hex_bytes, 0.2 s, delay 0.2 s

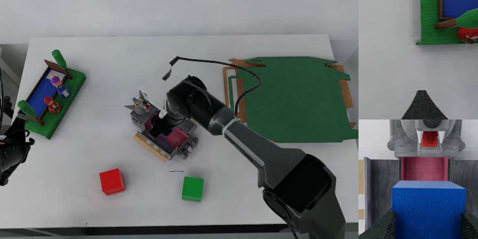R -44 746 340, -26 95 19, 62 1 78, 47. L -363 690 251, -10 88 46, 33 -41 85, 0. Camera 850, -1 91 42, 100 1 0

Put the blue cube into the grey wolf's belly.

7E68068127FC7E57F8F73800800800800800800FFF
